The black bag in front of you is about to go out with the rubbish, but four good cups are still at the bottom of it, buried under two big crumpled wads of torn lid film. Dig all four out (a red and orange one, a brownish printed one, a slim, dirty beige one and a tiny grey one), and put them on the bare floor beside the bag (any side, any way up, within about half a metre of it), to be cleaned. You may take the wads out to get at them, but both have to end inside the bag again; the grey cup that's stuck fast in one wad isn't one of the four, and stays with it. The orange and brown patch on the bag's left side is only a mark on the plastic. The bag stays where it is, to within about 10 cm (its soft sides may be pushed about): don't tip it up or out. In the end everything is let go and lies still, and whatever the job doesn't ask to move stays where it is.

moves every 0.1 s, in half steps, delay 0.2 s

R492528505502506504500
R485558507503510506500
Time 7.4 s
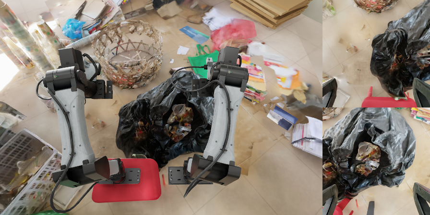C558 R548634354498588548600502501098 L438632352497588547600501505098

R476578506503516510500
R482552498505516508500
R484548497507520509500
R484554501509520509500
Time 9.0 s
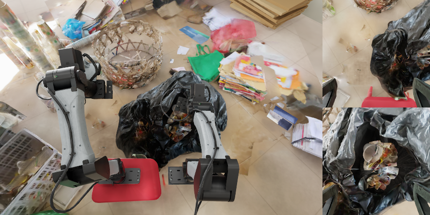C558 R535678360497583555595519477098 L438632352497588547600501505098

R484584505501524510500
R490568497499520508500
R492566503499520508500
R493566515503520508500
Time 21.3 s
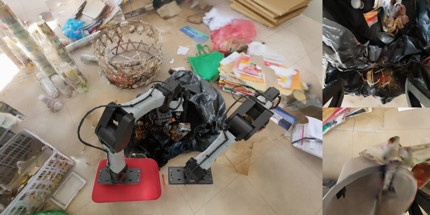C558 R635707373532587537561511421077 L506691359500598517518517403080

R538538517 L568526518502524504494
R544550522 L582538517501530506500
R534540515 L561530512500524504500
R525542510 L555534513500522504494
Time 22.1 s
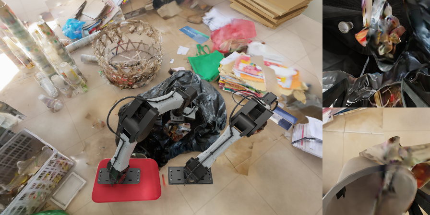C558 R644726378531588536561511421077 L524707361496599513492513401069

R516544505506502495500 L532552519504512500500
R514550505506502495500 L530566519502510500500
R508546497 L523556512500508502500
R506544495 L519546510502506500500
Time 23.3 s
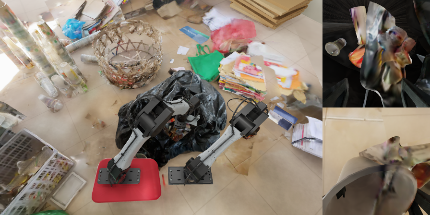C558 R644746378530589535561511421077 L529729364495599513484512402069

R514508503 L505522510
R512504503 L505518508
R512502503 L505512506
R510502501 L507506507
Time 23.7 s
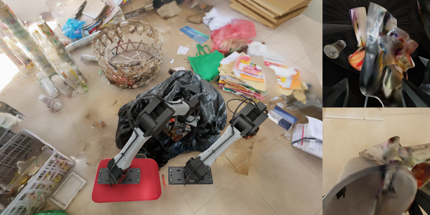C558 R644748378531588536561511421077 L529731364495599513483512402069

R510500501 L507506507
R510500501 L507506507
R510500501 L507506507
R508502499 L505504508
R506500497 L507498507
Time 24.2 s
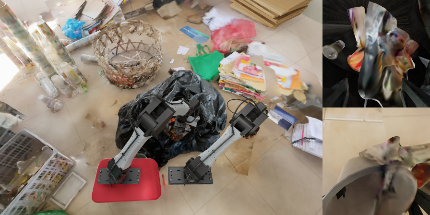C558 R644748378531588536561511421077 L529732364495599513483512402069

R504500498 L507496505
L504496504
hold
hold
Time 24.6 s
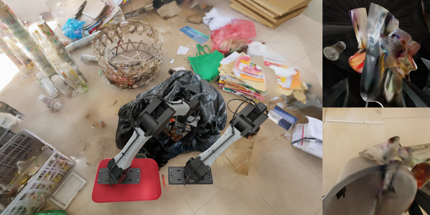C558 R645748379532587537560512421077 L530732365495599514483513402069

hold
R500502498500500500521 L498530502498496500500
R500502500500500500521 L498554504498494500500
R500500498500500500512 L496568500496492502500
L489558495494490503500
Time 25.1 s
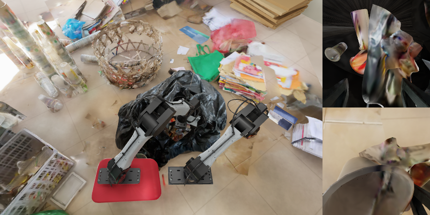C558 R646748378532587537560512421091 L531734366496599514483514402069

R496498502 L494542501496492500500
R496498502 L499530508500492498500
R496498502 L499526508500494498500
L496524504498494498500
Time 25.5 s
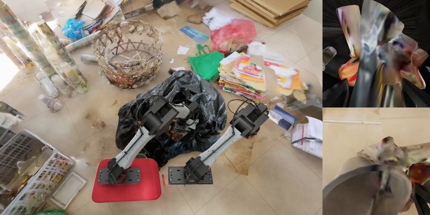C558 R646749378532587537560512421097 L530744365494599512484511402069

L496522502
L496520502
L496518502
L496518502
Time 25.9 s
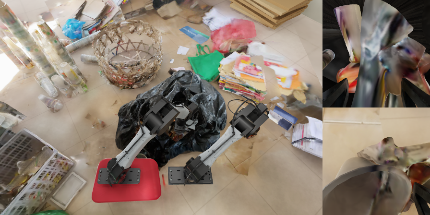C558 R646748378532587537560512421097 L530748366494599512485511402069

L496516502
L496510500498496500494
L496506500498496500494
L496504500498496500488
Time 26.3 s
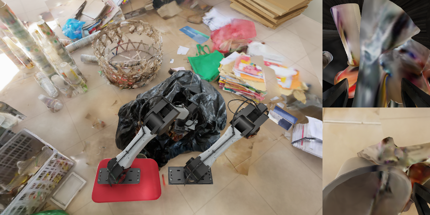C558 R646748378532587537560512421097 L530750366494599512486511402067

L496504498498496500488
L494504497498496500488
L494504497498496500488
L496504496498496500488
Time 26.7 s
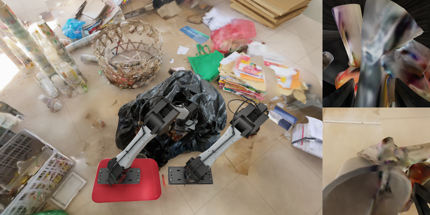C558 R646749378532587537560512421097 L530750367494599513486512402051

L494504497498498500488
L496502496498498500488
R502496502 L496502496498498500488
L496502496498500500488
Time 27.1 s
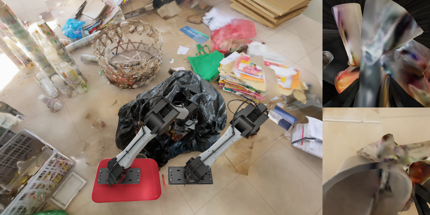C558 R645749378532587537560512421097 L530750367494599513487512402037

L496502496498500500488
L498502496498500500494
L497502494498500500494
L497502494498500500494
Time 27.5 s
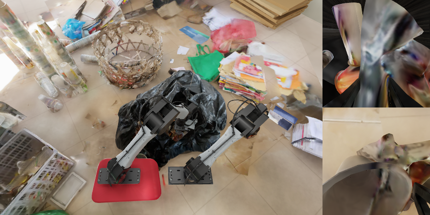C558 R645749378532587537560512421097 L530750367494599513488512401036

R502496502 L497502494498500500504
R502496502 L497502494
L497502494
L498502496
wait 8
L513480515503506490500
L525462534506512479500
R489464487 L536440547509516471500
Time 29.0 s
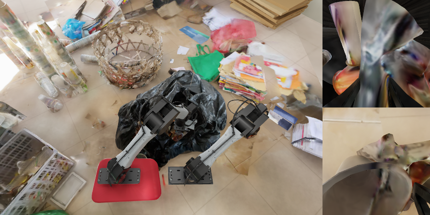C558 R645749378532587537560512421097 L529751366494599512488511401036

R475430472 L546422560515520464500
R464400463 L542398558517520466500
R469384465502500496500 L533378549517520468500
R458392460498498498500 L517360531518516474500
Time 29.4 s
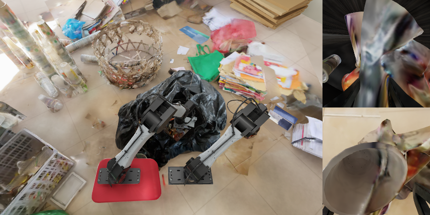C558 R642744375530588536560512421097 L531748370506599512485513402036

R443410449492496503500 L514346521518512474500
R424426441485494507500 L505340510516510478500
R418430439483492508500 L494342505512508481500
R416430441480492506500 L477350494507504485500
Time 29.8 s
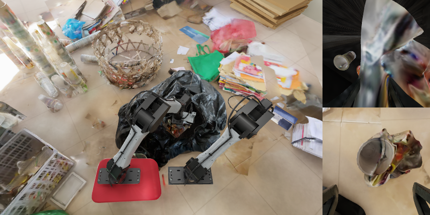C558 R635724369531588536561511421097 L530734372517598514482517403036

R415428446480492504500 L469354489503502488500
R407436452480490502500 L458356484497502494500
R401442455482490502500 L452358480494500497500
R404462463484492501500 L457372488497500494500
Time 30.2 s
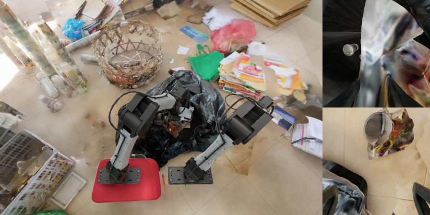C558 R621710360524592530563508423097 L523715367519598510483513402036

R411476468486494501500 L466380503503500490500
R417488471486496501500 L471388509507500489500
R415498474486500503500 L463398511507500489500
R414500480488502503500 L455404514511498489500
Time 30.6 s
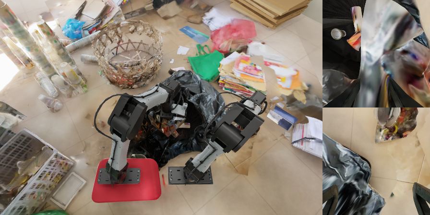C558 R605700355522594526569504428097 L510701361515599498487500401036

R414504482490502503500 L449410517511498491500
R414508482490504503500 L441424515511498493500
R414512484490504503500 L433440514509498493500
R416516484490506503500 L431452512510498495500
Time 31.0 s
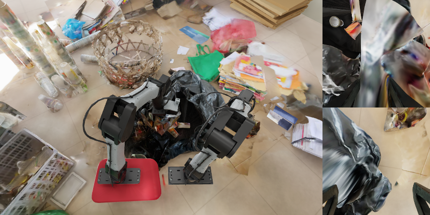C558 R592698355520595525571503430097 L501694361516599497491498400036

R416516484492506501500 L426460509510498497500
R414516482492506501500 L425464511510498497500
R418514483492508501500 L425466511510498497500
R420514483490508501500 L425468511512498497500
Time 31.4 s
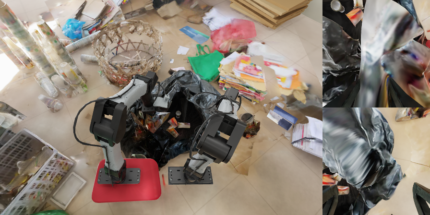C558 R578698355518595525573503432097 L488691362517598496498497400036

R420516481490508501500 L425468511512500499500
R422516481492508499500 L425468511512500499500
R424520485492510499500 L425470511510500499500
R425524489492510499500 L425470511510500501500
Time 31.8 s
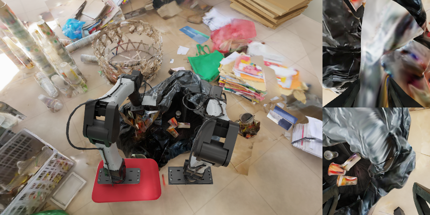C558 R563698356516596524575504434097 L474691363517598497504496400036

R429528488492510499500 L429470511510500501500
R433542494490510497500 L437470512512502501500
R438554498490510497500 L443470513512502501500
R444562503489508495500 L451472515512502501500
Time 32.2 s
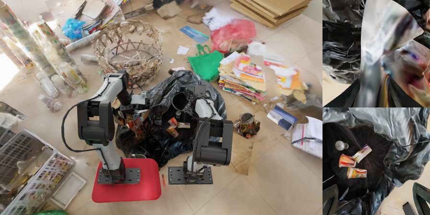C558 R549698358515596525576505436097 L461690363518598496510495401036

R451568513491508495500 L459472516512504503500
R459572518491508495500 L467472517512504503500
R466570519491508495500 L473472517510504503500
R479550516493508495500 L480472518510504503500
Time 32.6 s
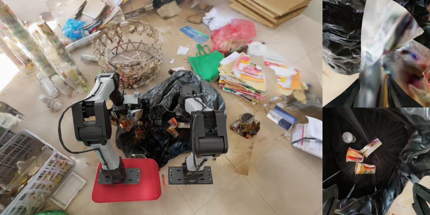C558 R537706361514596523577504436097 L453690363518598497513495401036

R484538522499508494500 L486472521510504503500
R486534525501506494500 L490472523512506503500
R486536521499504492500 L492472523512506503500
R489534515497504492500 L492474521510504503500
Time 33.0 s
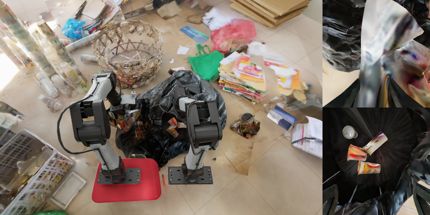C558 R532713363513597521576503435097 L450690362518598497513494401036

R491530515497504492500 L492474523510504503500
R495528514497504494500 L492474523510504503500
R495526512497504494500 L492476523510504503500
R495526511497504494500 L494476521510504503500
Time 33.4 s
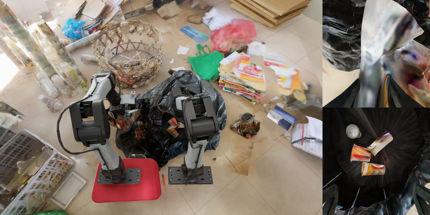C558 R529716366514597520576503436097 L449690363518598497513495401036

R493526511499504494500 L494478521510504503500
R495526511499504494500 L494478521510504503500
R501522506497504492500 L494478521510504503500
R504518504497504492500 L495480516508504503500
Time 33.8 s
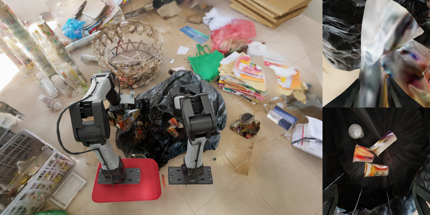C558 R527718368513597521576503435097 L449689363518598498513495401036

R506516501497502492500 L497486510506502503500
R506516499497502492500 L496492504
R506516499497502492500 L496494502
R506516499497502492500 L498494502
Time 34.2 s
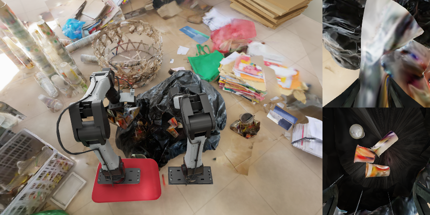C558 R527719368514597521576503435097 L449688365518598500512498401036

R504514500497502494500 L498494502
R502508502 L498494502
R502502504 L500494502
L500494502
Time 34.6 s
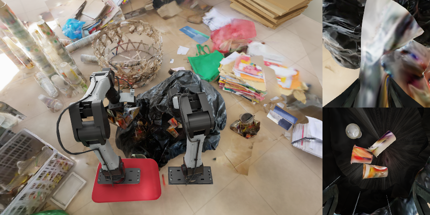C558 R528721368517597519576500435097 L448688365517599500511498401036

L500494502
L500494500
hold
hold
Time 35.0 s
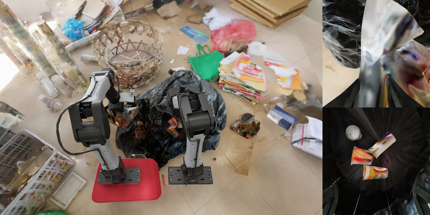C558 R528721368517597519576500435097 L448687365517599501511499401036

hold
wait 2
R501526516508498501495
R503550534516494501495
R509572529516492497493
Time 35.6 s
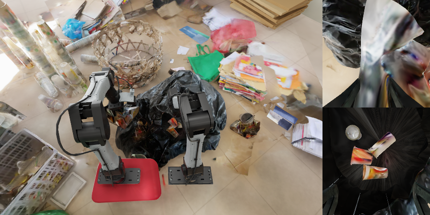C558 R528721369517596521576501435096 L448687365517599501511500401036

R514560495501492494493
R519566486499490492493
R519568506509490493493
R521580514511488493493
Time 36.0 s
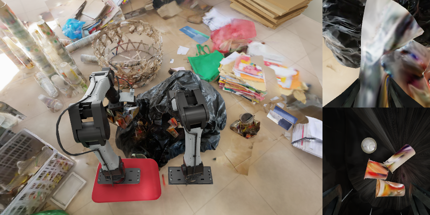C558 R526730379515592536577512438085 L448687365517599501511500401036

R517562492501490494493
R515566491499488494493
R514572501503488494493
R515590507505488493493
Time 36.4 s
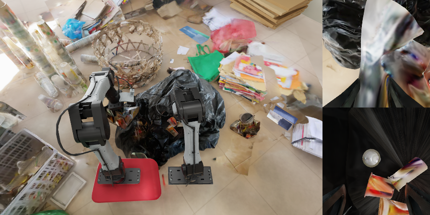C558 R528738385515588546579518441076 L448687365517599501511500401036

R517586510501490494493
R520570522500492496493
R517552527500494498493
R512538523500494498494
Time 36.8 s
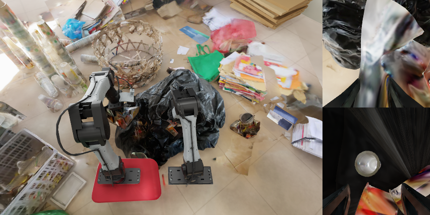C558 R529752388514585551582519445066 L448687365517599501511500401036

R507534515498494500500
R507530509496494500500
R509526507
R509524505
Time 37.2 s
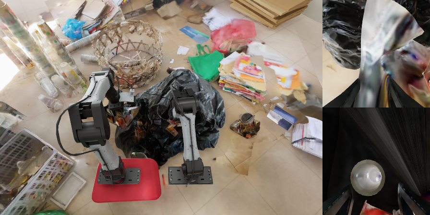C558 R531759393515584552582518446059 L448687365517599501511500401036

R506522503
R506522499
R506522499
R506522499
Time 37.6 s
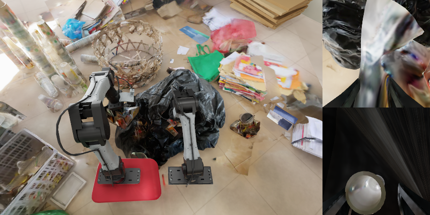C558 R531762395515584552582518446059 L448687365517599501511500401036

R506516497
R503512494496496500495
R503508494496496502495
R503506494496496502493
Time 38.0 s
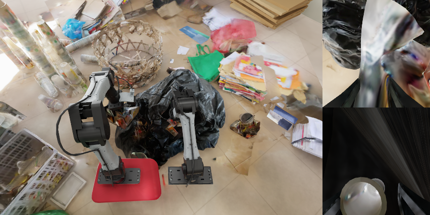C558 R532763396515584552582518446056 L448687365517599501511500401036

R503508492496496500493
R503508492496496500493
R503506492496498500493
R501504494498498500493
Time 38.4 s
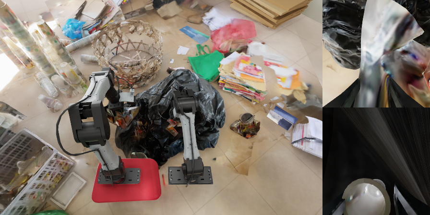C558 R532764396515584552583518447048 L448687365517599501511500401036

R501504494498500500493
R499504494498500500493
R501502494498500500493
R499502494498500500493
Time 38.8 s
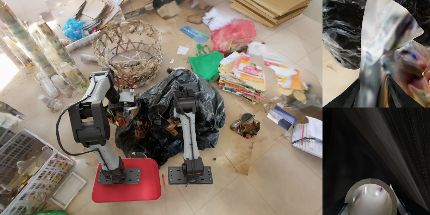C558 R532764396514584552583518447036 L448687365517599501511500401036

R501502494498500500493
R502502496498500500493
R502502496498500500495
R502502496498500500495
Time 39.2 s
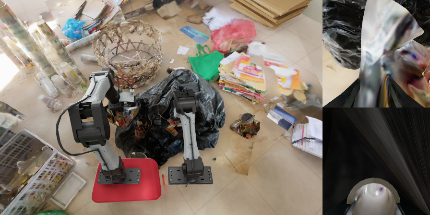C558 R532764396514585552583518448032 L448687365517599501511500401036

R502502496500500500506
R502502496
R502502496
R502502496
R500502496
R502502496
R500502496
R500502496
R500502496
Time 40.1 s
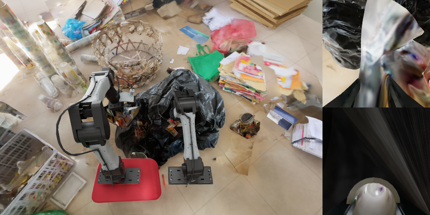C558 R532764396514585552583519448032 L448687365517599501511500401036

R500502496
hold
hold
hold
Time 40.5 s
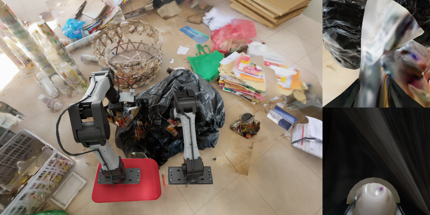C558 R532764396514584552583519448032 L448687365517599501511500401036

hold
R494468476
R488434457
R487396447
R481362470516500499500
R479338486528498497500
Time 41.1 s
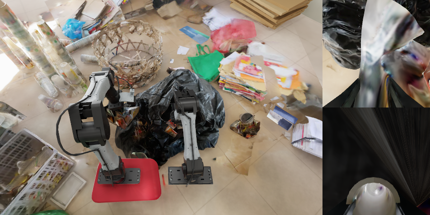C558 R533762382514589544583513446032 L448687365517599501511500401036

R482338480530498495500
R497348466530500495500
R510354459528500495500
R527380465524502496500
